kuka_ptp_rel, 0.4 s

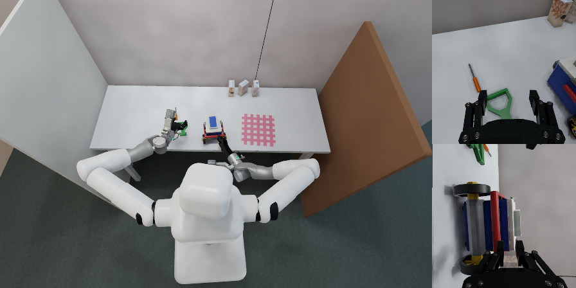R joints 74 54 -123 -121 5 40 -44, 457 -70 92, 89 44 -12, 15 -3 99, 17. L joints -100 55 122 -112 -103 -3 33, 555 153 137, 86 -28 -43, -31 -95 0, 61. Camera -180 -25 1245, 46 -2 -89, -3 -100 1

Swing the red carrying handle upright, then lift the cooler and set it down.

R: PTP_REL {A1 -3.09, A2 -3.51, A3 0.72, A4 2.62, A5 -0.07, A6 3.17, A7 -2.82}
R: GRIP(16.8)
L: PTP_REL {A1 0.00, A2 0.01, A3 0.01, A4 -0.05, A5 0.01, A6 0.07, A7 0.01}
L: GRIP(61.9)
